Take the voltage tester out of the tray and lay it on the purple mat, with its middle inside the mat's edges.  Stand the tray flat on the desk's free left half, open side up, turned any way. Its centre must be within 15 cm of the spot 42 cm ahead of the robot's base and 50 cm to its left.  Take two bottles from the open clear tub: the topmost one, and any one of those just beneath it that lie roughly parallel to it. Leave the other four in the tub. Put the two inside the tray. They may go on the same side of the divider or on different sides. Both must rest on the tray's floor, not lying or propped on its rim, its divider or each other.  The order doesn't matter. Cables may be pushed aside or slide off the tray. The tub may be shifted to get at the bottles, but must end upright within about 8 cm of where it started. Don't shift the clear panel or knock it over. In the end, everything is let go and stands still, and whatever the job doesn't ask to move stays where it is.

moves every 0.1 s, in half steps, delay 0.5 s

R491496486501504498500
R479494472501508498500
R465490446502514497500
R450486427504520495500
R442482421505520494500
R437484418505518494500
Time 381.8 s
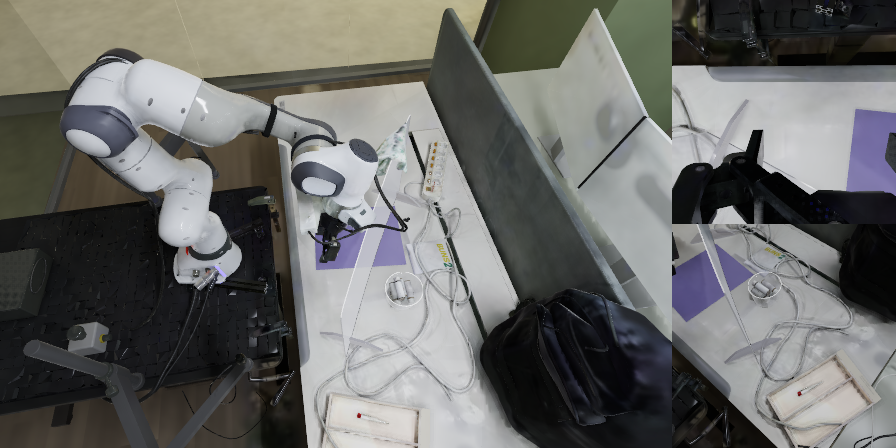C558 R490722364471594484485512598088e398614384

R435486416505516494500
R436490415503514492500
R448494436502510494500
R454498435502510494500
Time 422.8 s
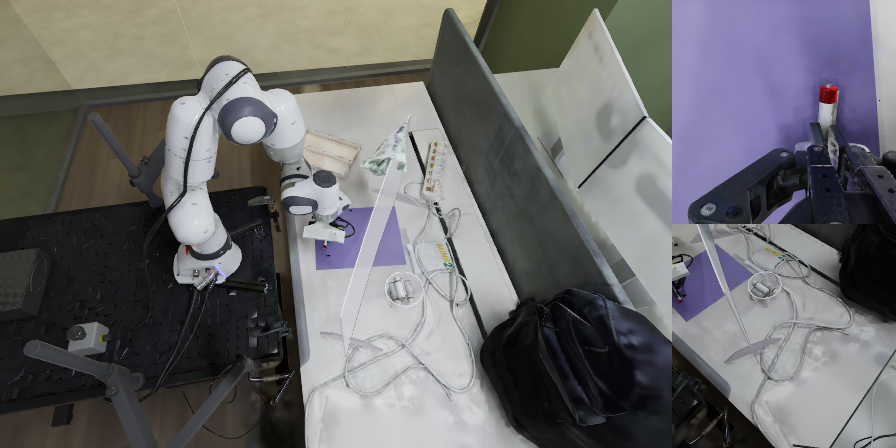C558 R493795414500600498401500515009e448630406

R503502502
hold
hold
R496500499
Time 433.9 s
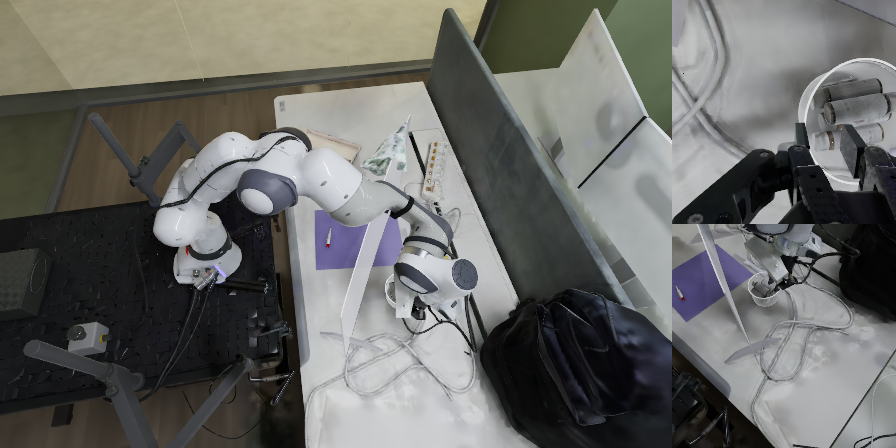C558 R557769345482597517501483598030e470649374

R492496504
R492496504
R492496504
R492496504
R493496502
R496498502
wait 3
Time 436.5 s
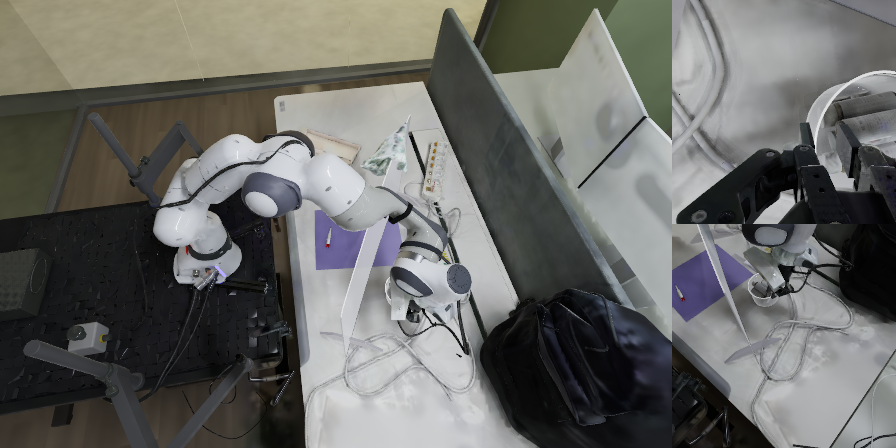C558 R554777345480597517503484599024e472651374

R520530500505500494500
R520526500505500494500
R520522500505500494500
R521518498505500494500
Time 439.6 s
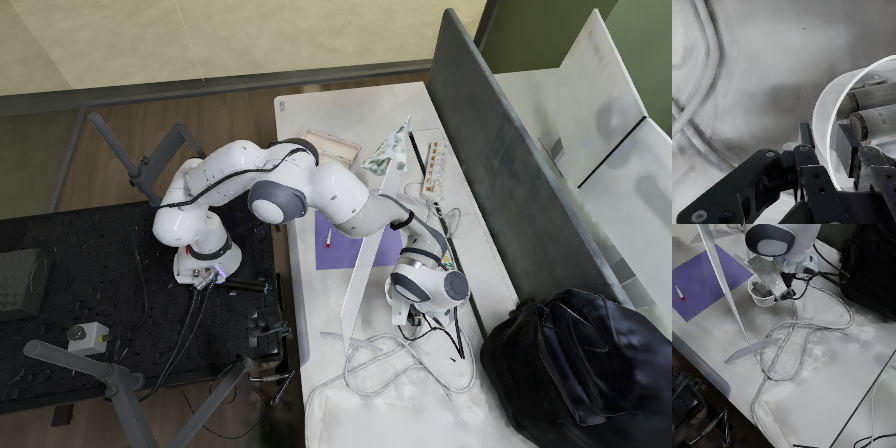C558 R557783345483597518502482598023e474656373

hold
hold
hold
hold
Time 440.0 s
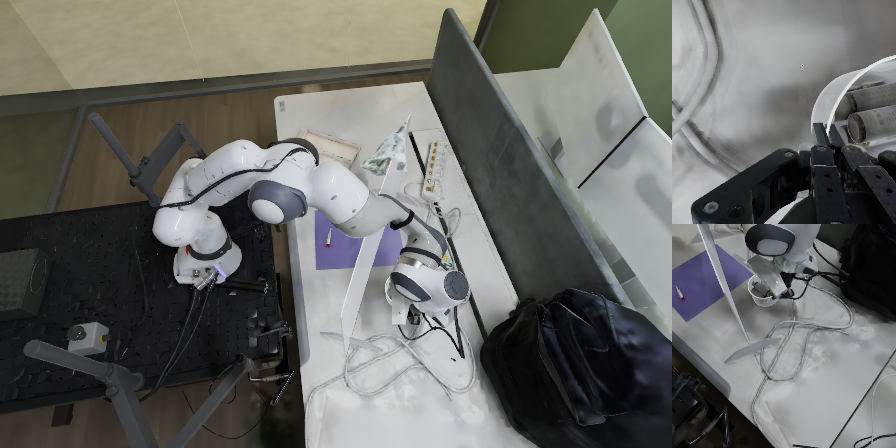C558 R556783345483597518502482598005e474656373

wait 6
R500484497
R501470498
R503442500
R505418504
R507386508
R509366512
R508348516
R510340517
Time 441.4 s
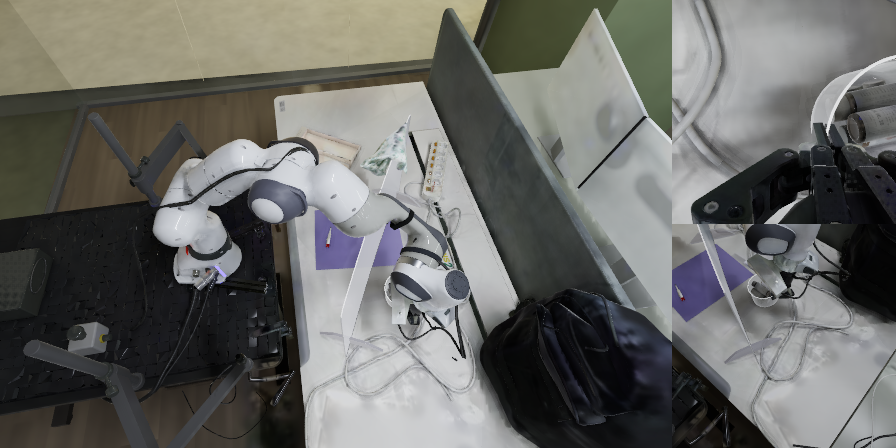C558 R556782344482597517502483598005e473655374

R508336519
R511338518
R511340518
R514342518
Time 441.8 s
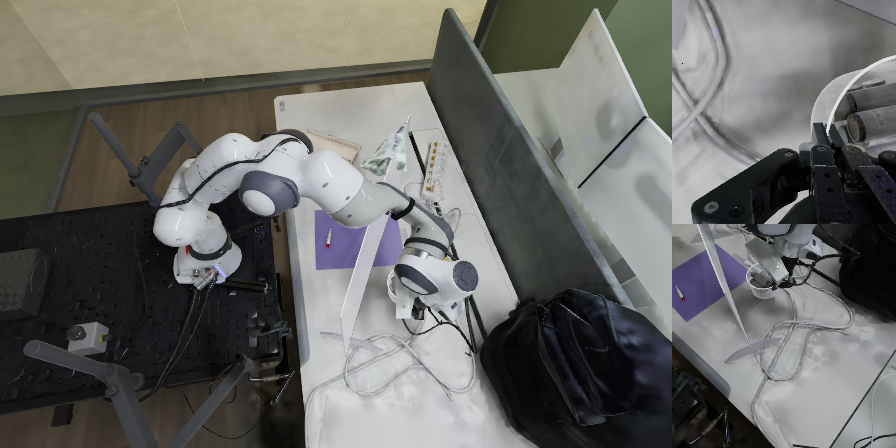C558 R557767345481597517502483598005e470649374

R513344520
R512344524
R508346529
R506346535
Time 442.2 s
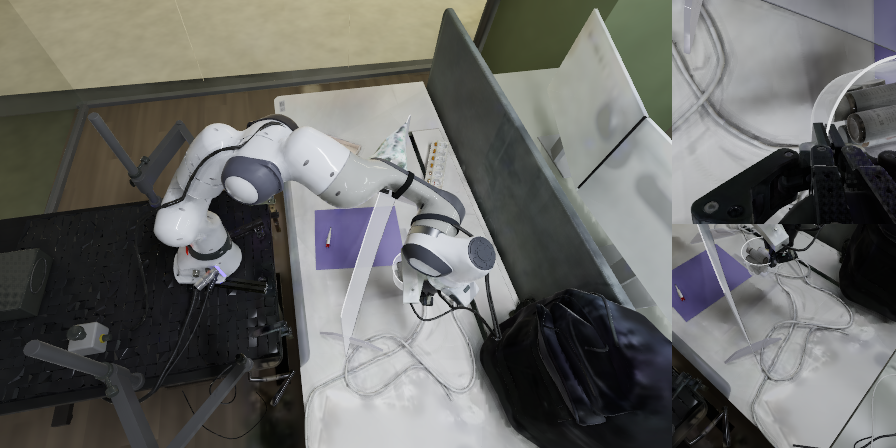C558 R558743347481597518503483598005e464641376

R500350543
R496352549
R488358559
R482362567
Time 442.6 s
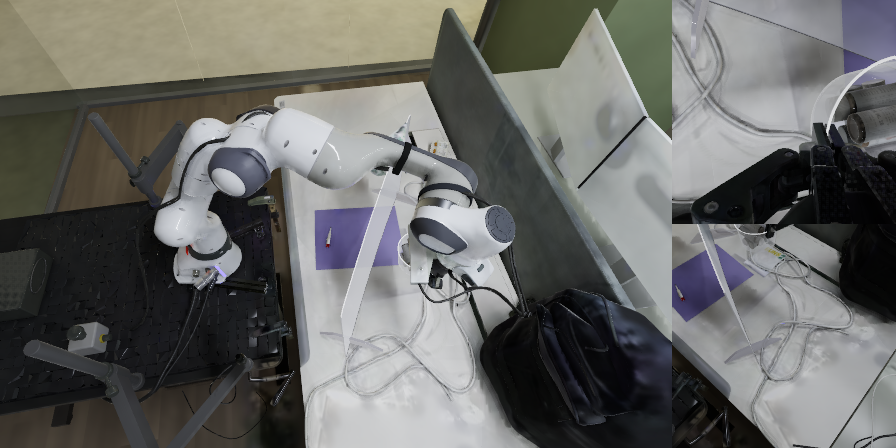C558 R558719349481597518503482598005e459636377

R472370577
R465376584
R456386595
R449394602
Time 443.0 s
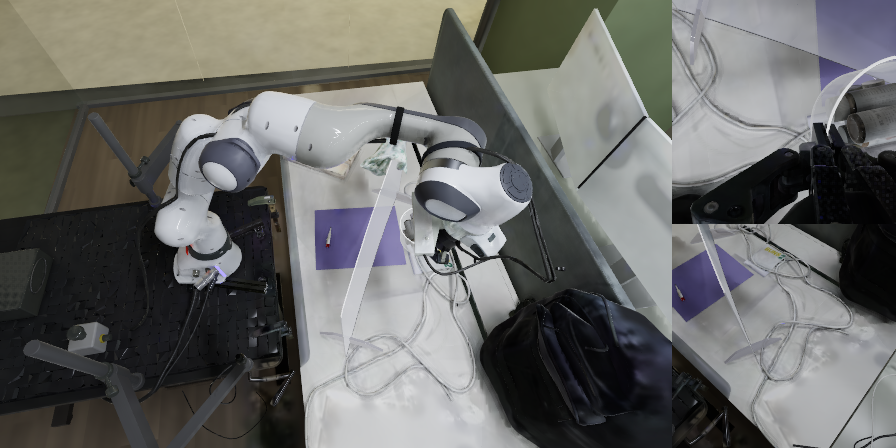C558 R556696355481597518503483598005e455632378

R448418599501496496496
R448438593501496496496
R448456586502496497496
R461478566502496497496
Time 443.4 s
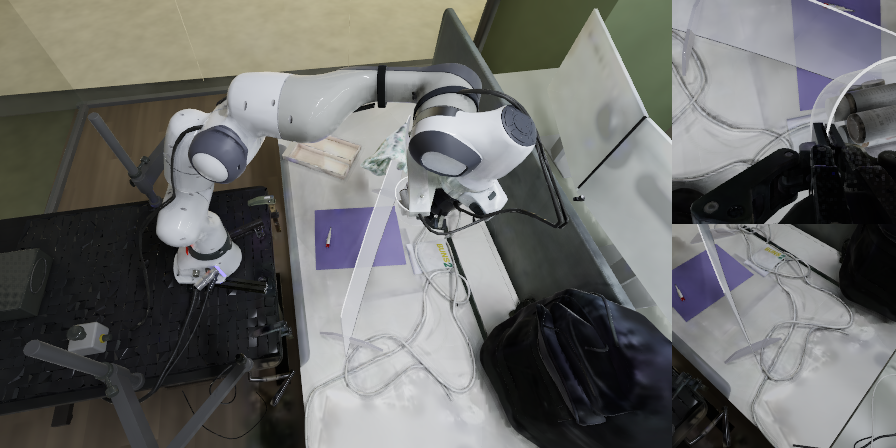C558 R550677366481597517504483598005e450628381

R458488566504494495496
R453496570504494495496
R447496580504494495496
R461498568502494494496
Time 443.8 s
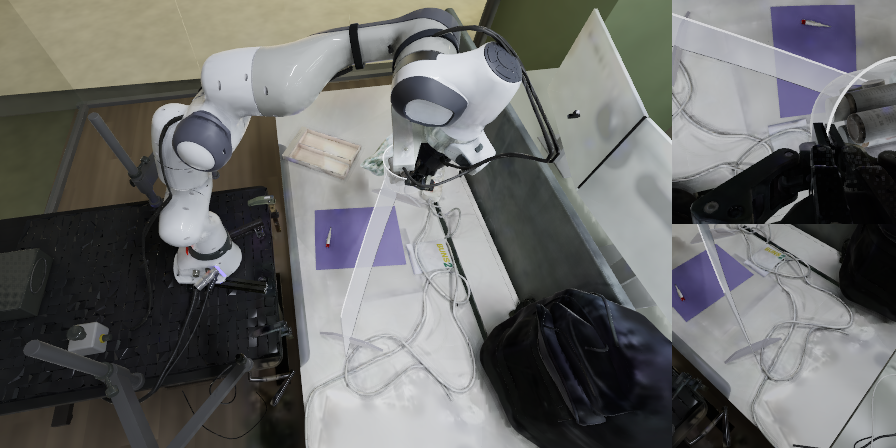C558 R542663379481597516503484599005e443623384

R459504572503494492496
R458512573503492492496
R450518580503492492496
R461518566502494491496
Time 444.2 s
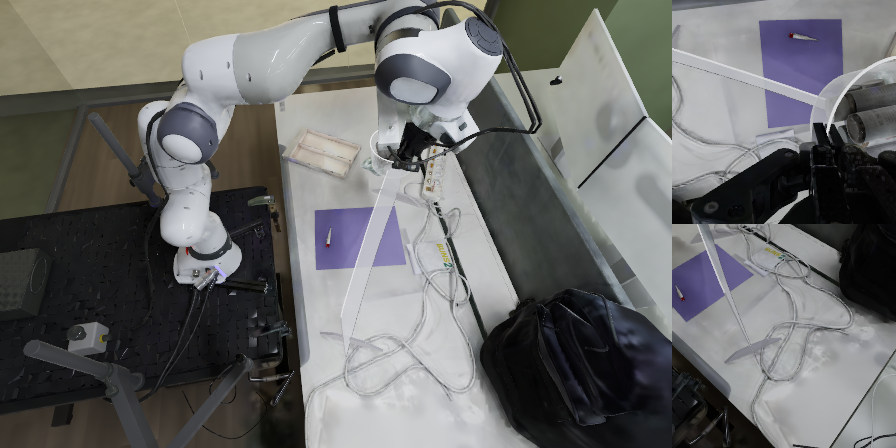C558 R535659387480597516502484599005e436620386

R458522569502494491496
R456528569503492490496
R451534576503492490496
R460530563503492490496
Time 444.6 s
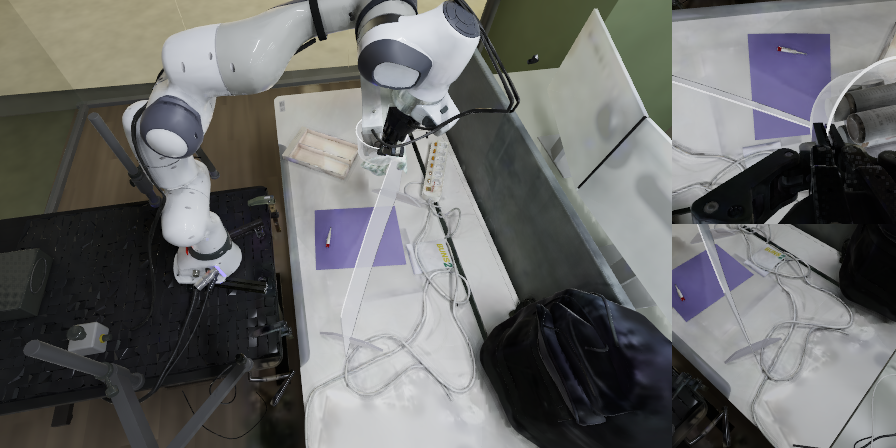C558 R527658397478596516499483599005e428617387

R458534563503492490496
R456538565504492491496
R452544571504492491496
R464538561504494491496
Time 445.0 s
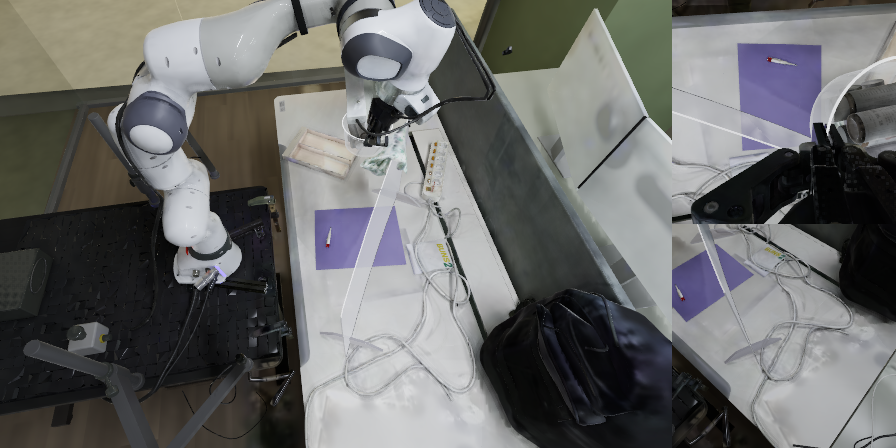C558 R519661405477596515496484599005e419615387

R462542564504494491496
R461546566504492491496
R459552572504492491496
R468542563507494490496
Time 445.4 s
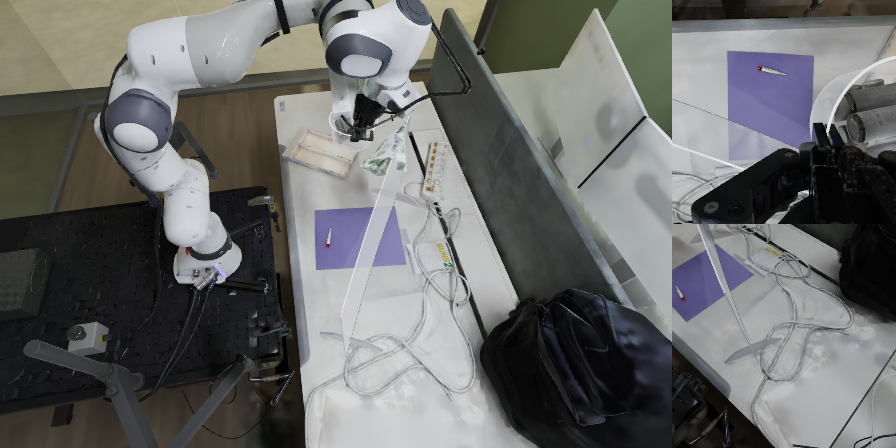C558 R512665413477596514492484598005e411614387

R468546563507494490496
R468552563509496492496
R466560569509496492496
R473548562509496492496
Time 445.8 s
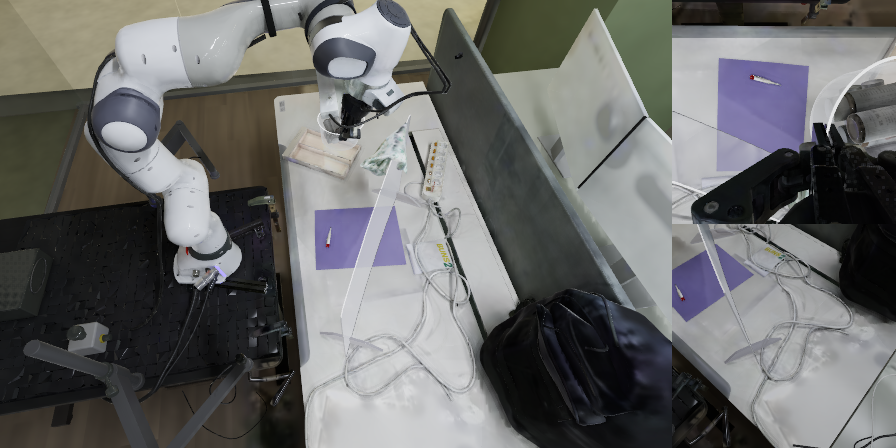C558 R505672420476596512488485598005e405613387

R474554561509496492496
R476560562512496491496
R474568565512496491496
R480556557510498493496
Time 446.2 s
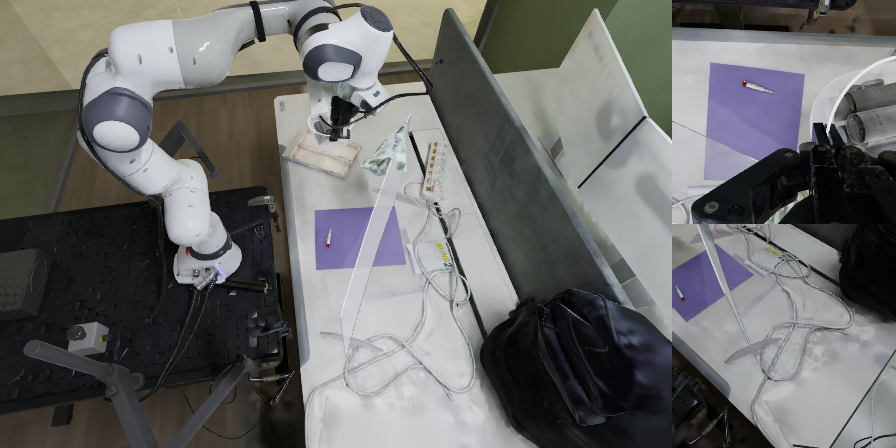C558 R499679427476597510485486598005e400613387

R482560554510498493496
R485564554510500493496
R486574555510500493496
R491558548510500493496
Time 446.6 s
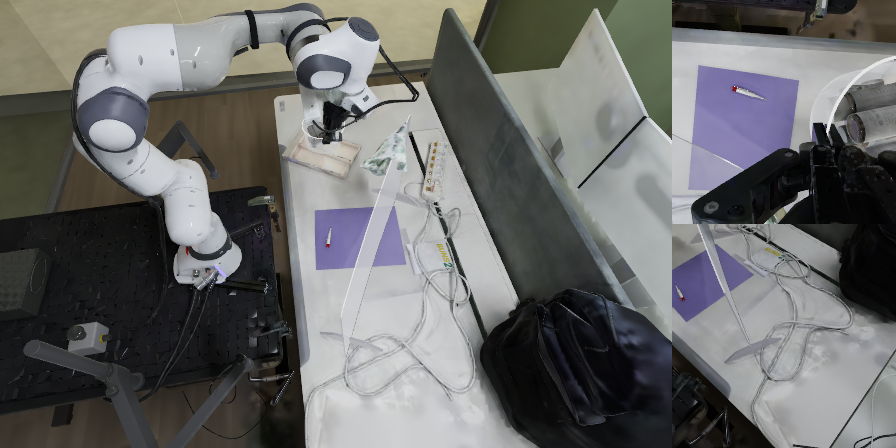C558 R494688433476597509481486597005e397614387

R492564547510500493496
R498568546510500493496
R498580549510500493496
R502566544509500494496
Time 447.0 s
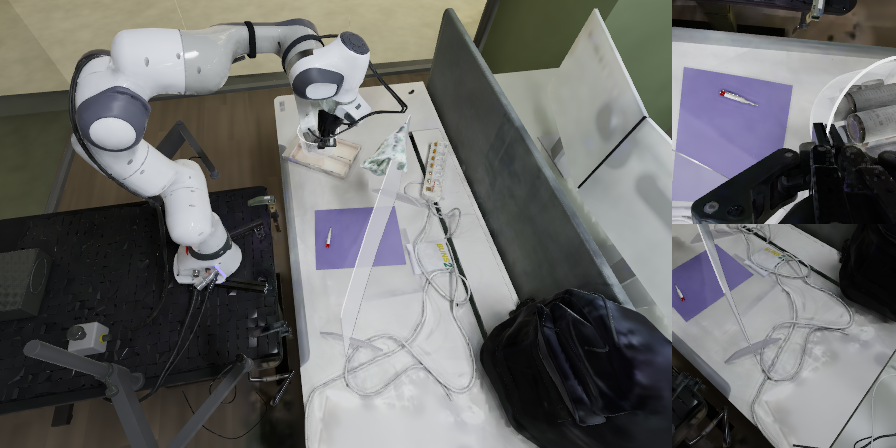C558 R490699437476597509479486597005e396614387

R506572542508500496496
R512576541509500494496
R513586542509500494496
R514570538511500496496
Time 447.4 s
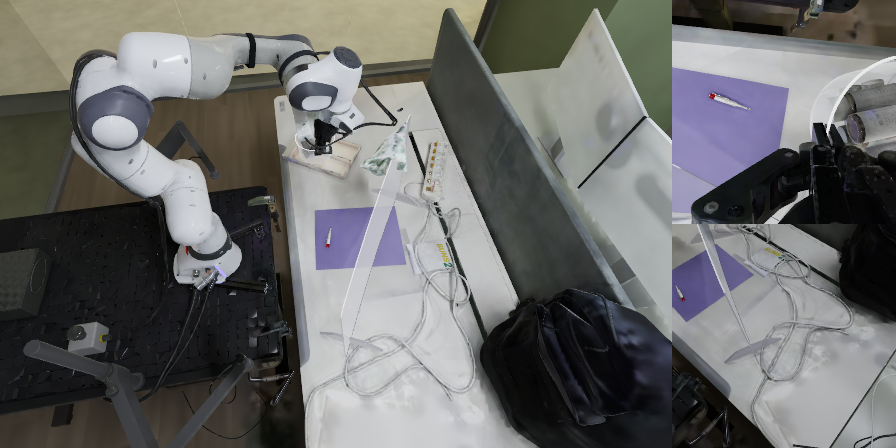C558 R487709441477597509478486597005e396614387

R512574537510500497496
R516576535511500496496
R518586536511500496496
R518570533511498496496
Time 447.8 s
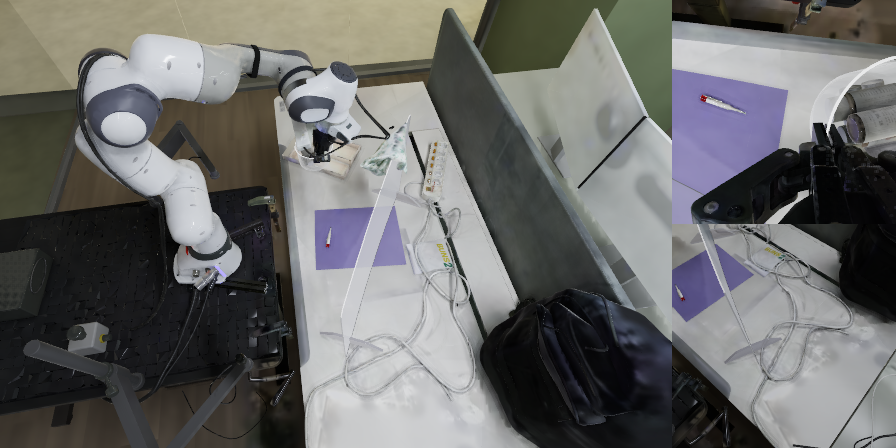C558 R486721443477597509478486597005e399614389

R518574533510498497496
R519578534511498496496
R519586534509498494496
R516570532509496494496
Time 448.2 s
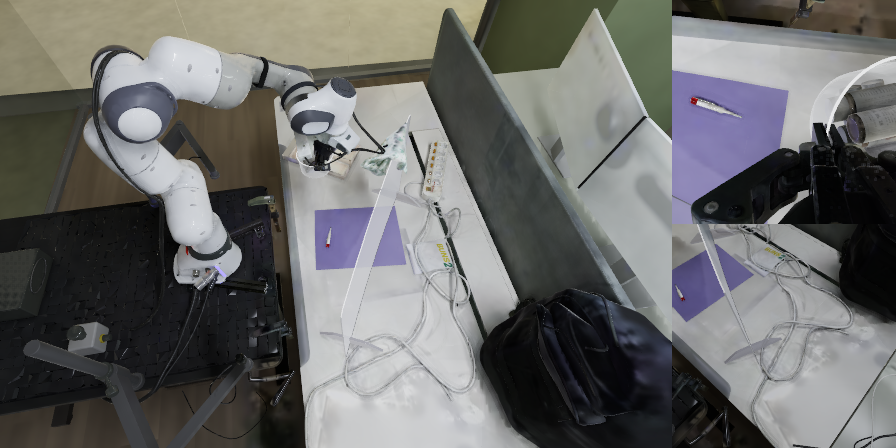C558 R486732445477597509479486597005e405614391

R516576532510496497496
R518580533511498496496
R519588534511498496496
R517572530508498496496
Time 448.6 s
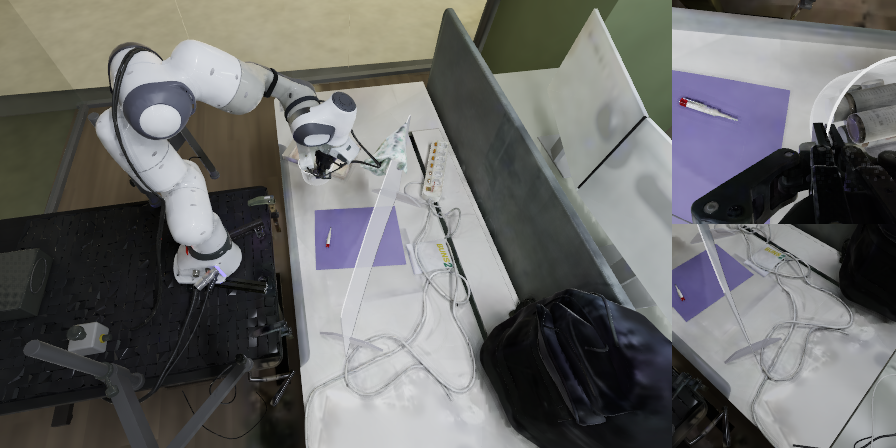C558 R487744446477597509479486597005e412614394

R516578529508498496496
R517576530508498496496
R519576532509498494496
R517558530510498497496
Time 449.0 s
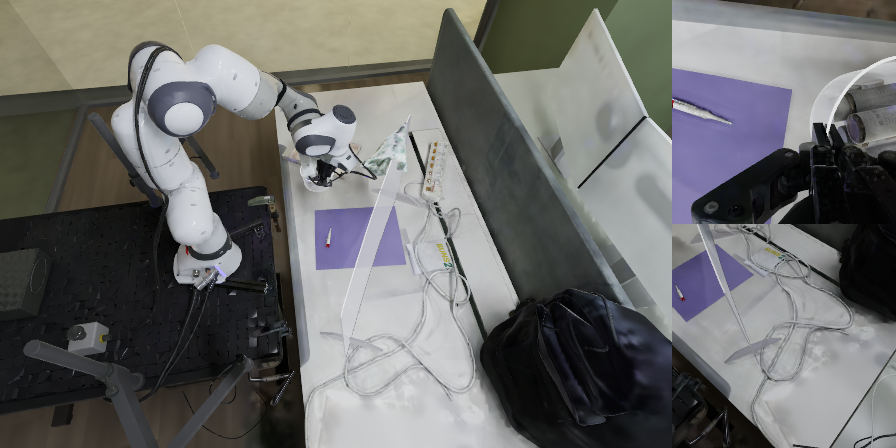C558 R487756447477597509479486597005e421616398

R518550529510498497496
R521542528510498497496
R521538528509498494496
R521534528509498494496
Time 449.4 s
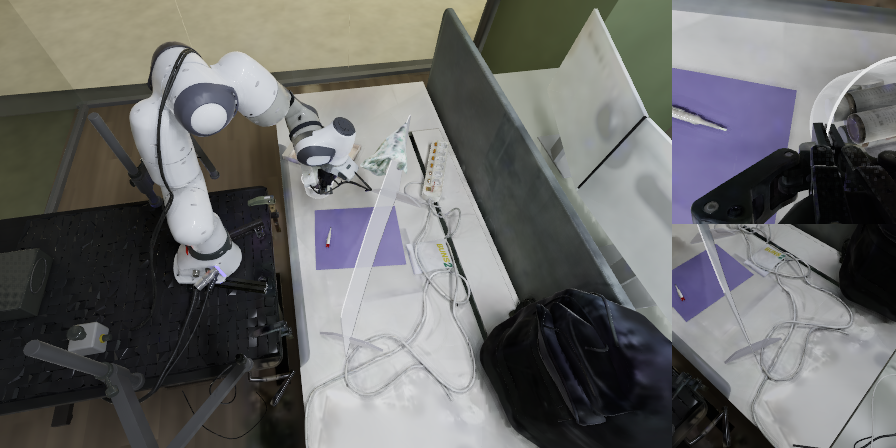C558 R487767448477597509479486597005e430619401

R518530529509500494496
R517524528509500494496
R518522526508500496496
R516520525508498496496
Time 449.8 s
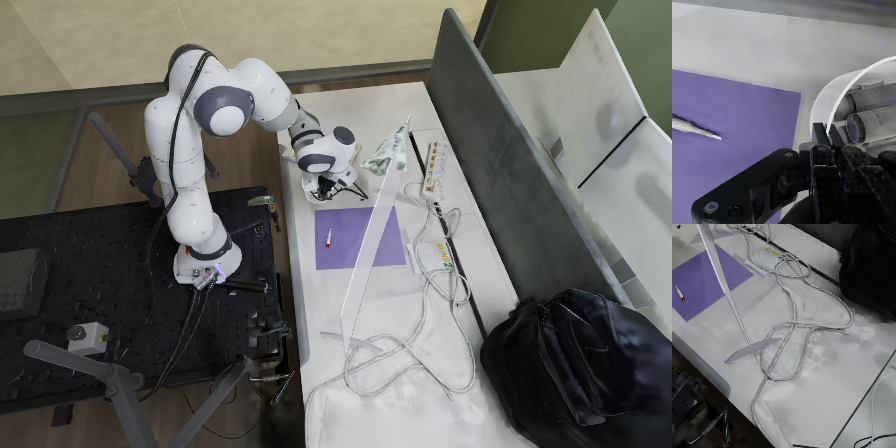C558 R487775448477597509479486597005e436622404

R516520525508498496496
R518516523509498494496
R518512523509498494496
R516508522508500496496
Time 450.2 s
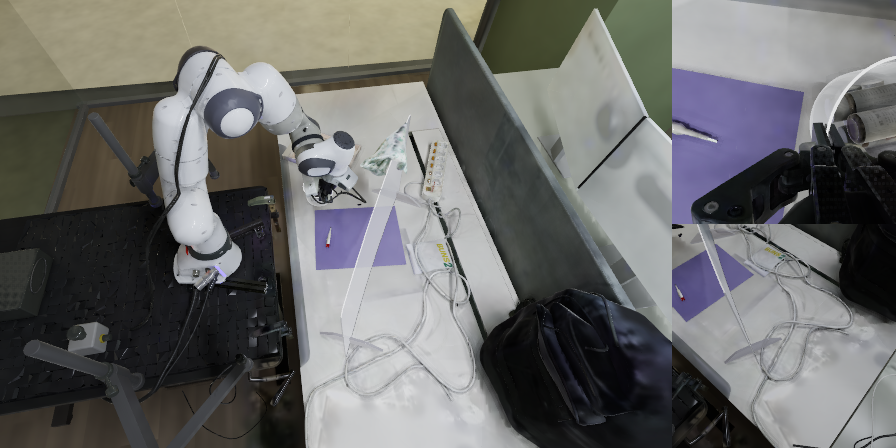C558 R487780449477597509479486597005e440625406

R516508522508500496496
R516508522508500496496
R514508521508500496496
R511506518507500498496
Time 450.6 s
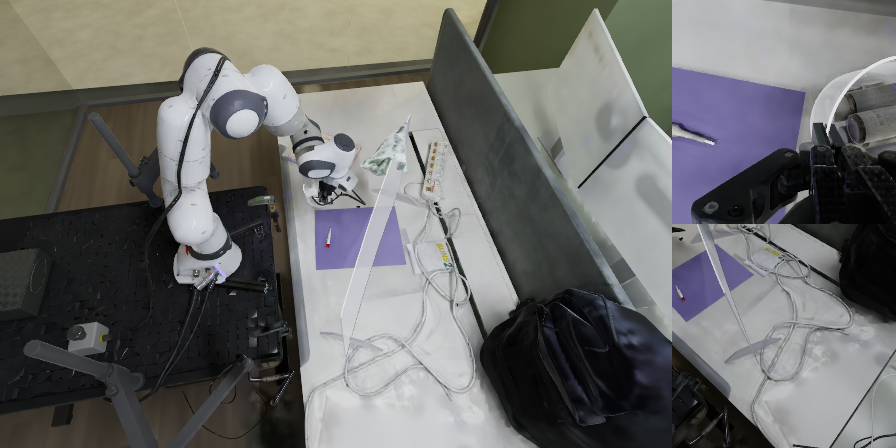C558 R488782449477597509478486597005e442626406

R509504512
R505502506
hold
hold
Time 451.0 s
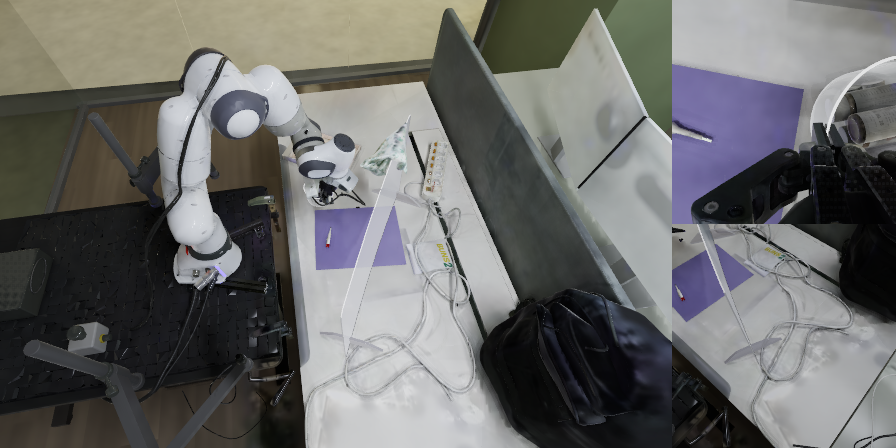C558 R488783450478597511478485596005e442626407

R501498496
R501498496
R501498496
R500498497
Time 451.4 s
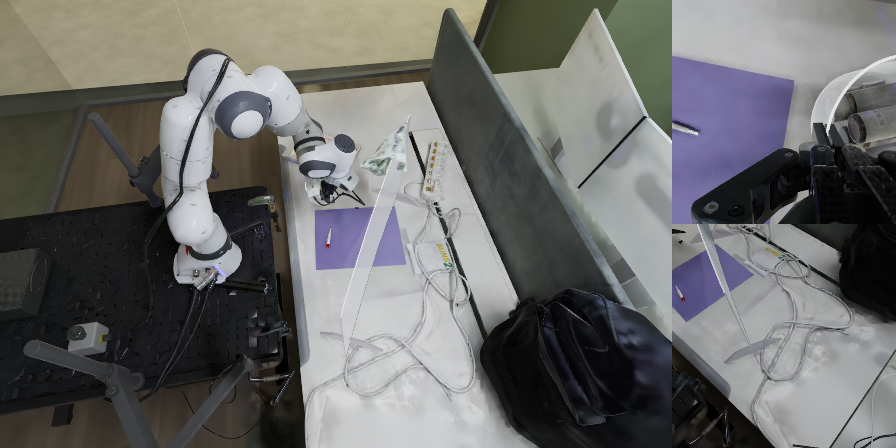C558 R489783452479597513478482596005e444627407

hold
hold
hold
hold
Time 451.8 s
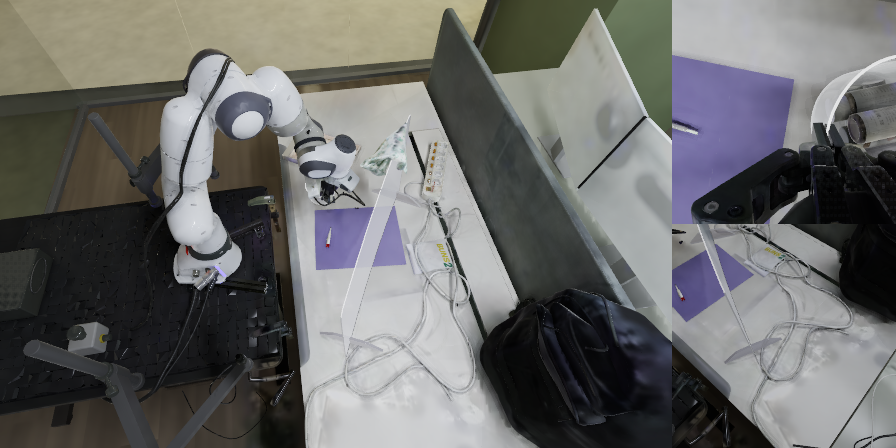C558 R490783452479597513478482596005e444627407

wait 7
R498498499498500499522
R498496499498500499522
R498496499498500499521
R498496499498500499517
R500482497500500500508
R499466494
R500444493
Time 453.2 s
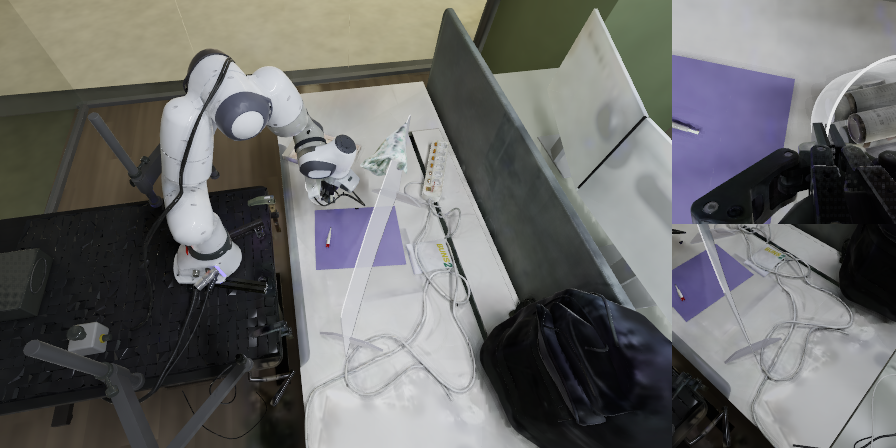C558 R490783452479597513478482596007e444627407

R500424490
R498430489499504502500
R498442486496508502500
R492462487494518501500
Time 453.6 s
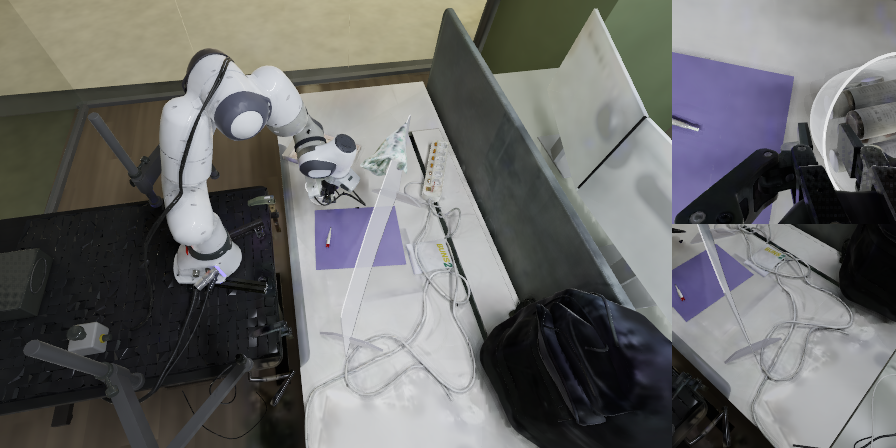C558 R490782452479597513478482596027e443626407

R490478490493528500500
R489486494491538498500
R490490500491546496500
R491492506492552494500
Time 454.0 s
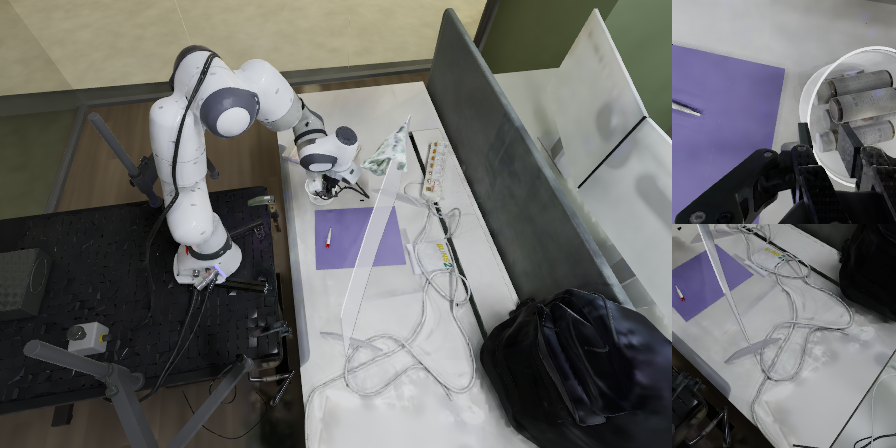C558 R492774453480597515478481596027e437623404

R488494509492554494500
R488494509492556494532
R490494510491556496532
R491494508491556496529
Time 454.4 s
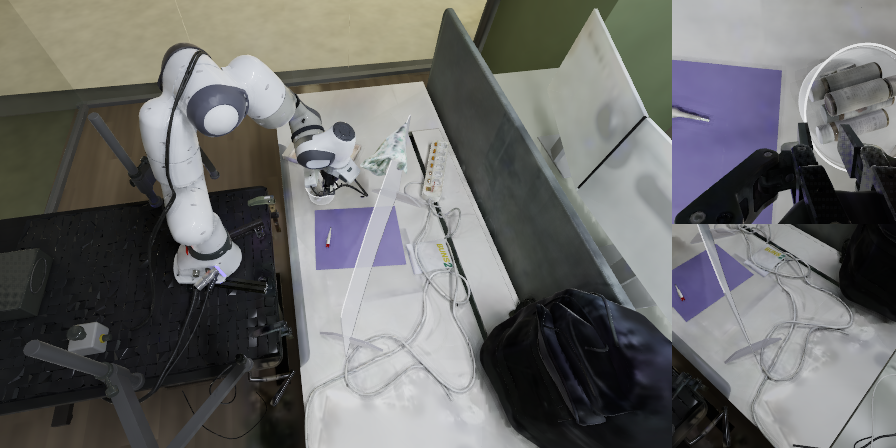C558 R491770452483597515490483598027e433621403

R494496508489556494519
R495498506488556496510
R494498505488556496500
R494500508490554497500
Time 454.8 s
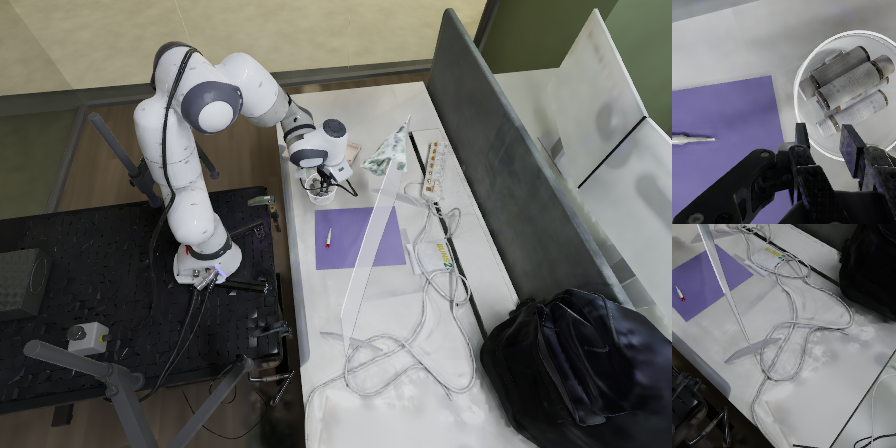C558 R490769454490598515515487598034e430620403

R494500508490554497500
R494500508490556497500
R495500506488556499500
R495500506490556500500
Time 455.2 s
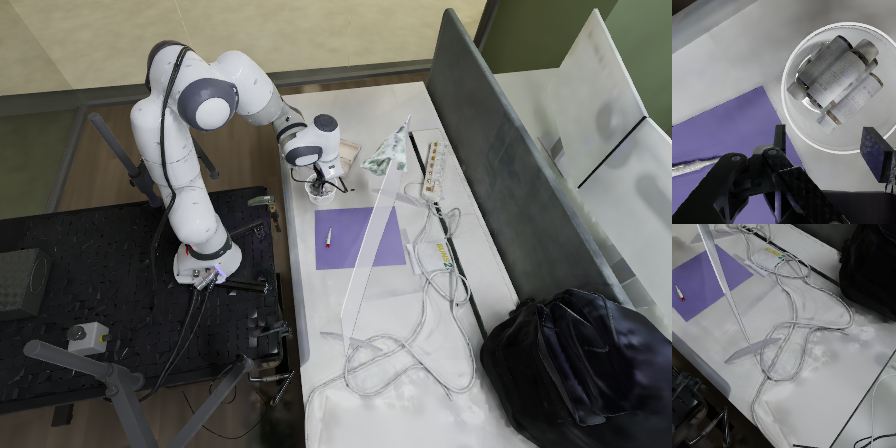C558 R490768456495599512541491591059e428619404

R495500506490556500500
R497500508489552502500
R497500508490550503500
R498500506490540503500
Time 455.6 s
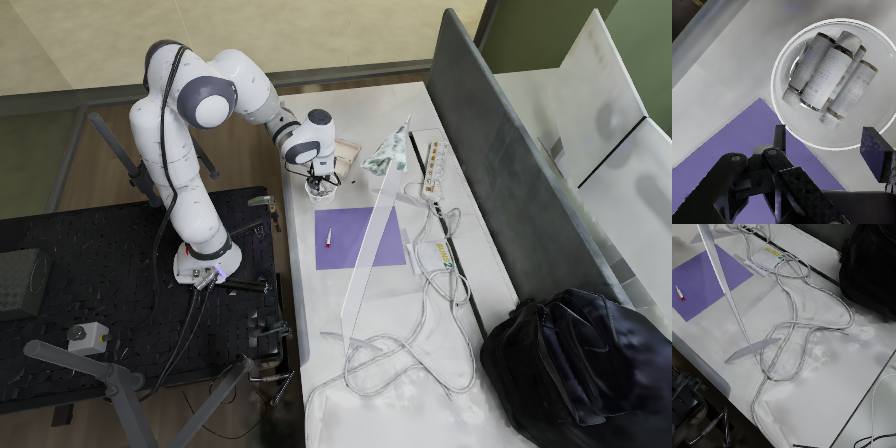C558 R489768457499600508563494577059e427619404

R501500506492532504500
R503500502492520504500
R504502501495512504500
R504502501495506504500
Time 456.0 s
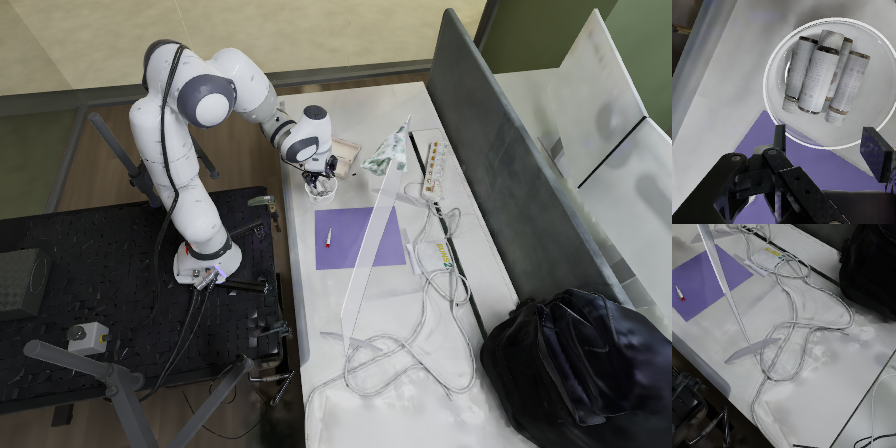C558 R488768458501600504581497558059e426619405

R504504501495504504500
R503504500495504504500
R504504501
R503506502
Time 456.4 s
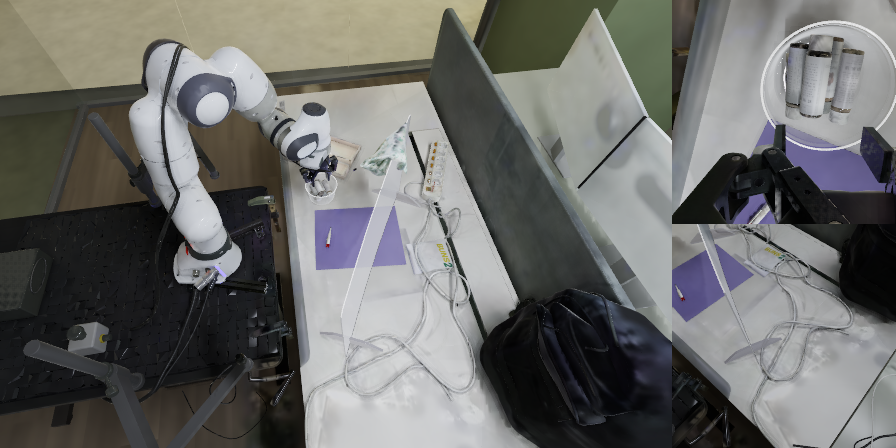C558 R487768459501600502589498546059e426619406

R503506502
R502506501
R502506501
hold
